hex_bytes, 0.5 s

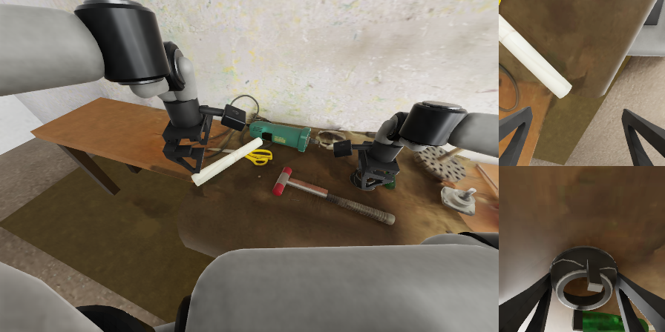R 317 393 324, 0 100 0, 31 0 95, 62. L -121 258 292, 0 100 3, 0 3 -100, 89. Base. Camera 411, -2 72 70, 100 3 0

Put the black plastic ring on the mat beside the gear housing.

7F58126C382780880A5C1800800800800800800021800800800
